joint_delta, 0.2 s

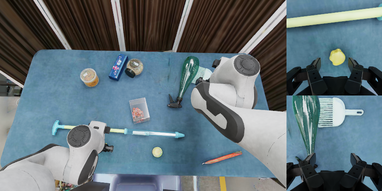R joints -8 10 3 -130 -6 152 -28, 583 -297 162, 20 -5 -98, -28 -96 -1, 76. L joints 9 -4 -26 -173 -9 167 -48, 276 181 34, -5 1 -100, -8 -100 0, 60. Camera 250 -14 865, 36 2 -93, 10 -100 1

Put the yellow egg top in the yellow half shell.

R500500500500500500500501 L510531496519528501474501
